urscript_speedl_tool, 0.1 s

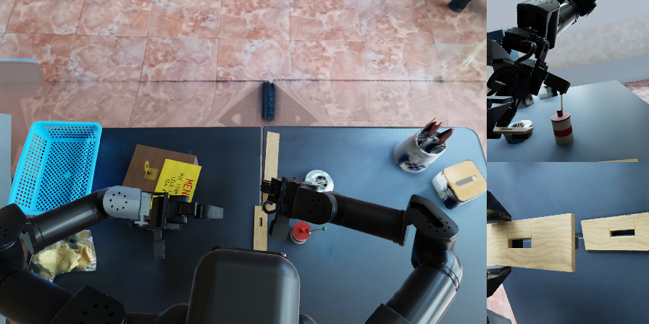R 96 1138 417, -23 83 50, -95 -29 4, 43. L -61 1020 290, 98 19 -2, -18 96 19, 33. Camera 1257, 1 92 40, 100 -1 0

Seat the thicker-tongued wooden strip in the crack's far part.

speedl(in_tool([-0.048, 0.029, 0.131, 0.36, 0.01, -0.28]), a=5) # right
rq_move(255) # right
speedl(in_tool([0.015, 0.023, -0.119, -0.44, 0.01, 0.08]), a=5) # left
rq_move(174) # left
